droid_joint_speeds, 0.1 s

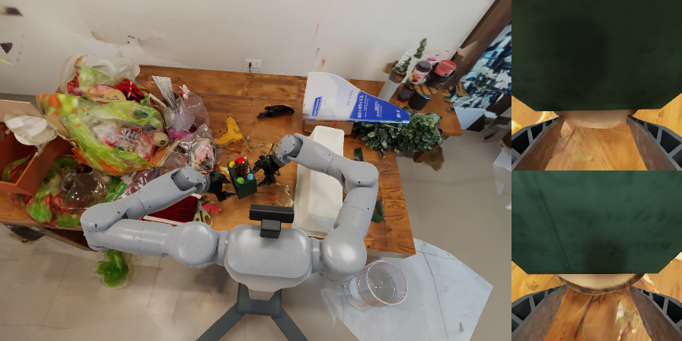R joints -8 -66 -16 -73 47 3 59, 388 67 100, -29 62 -73, 91 42 0, 59. L joints -6 -3 35 -120 -55 17 -26, 332 170 100, 29 -62 -73, -90 -44 1, 60. Camera -169 26 1181, 49 3 -87, 8 -100 1

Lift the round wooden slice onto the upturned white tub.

[0.22, 0.39, 0.08, -0.38, 0.10, 0.25, -0.02, 0.29, -0.21, -0.21, -0.22, -0.02, -0.17, 0.30, -0.20, 0.29]
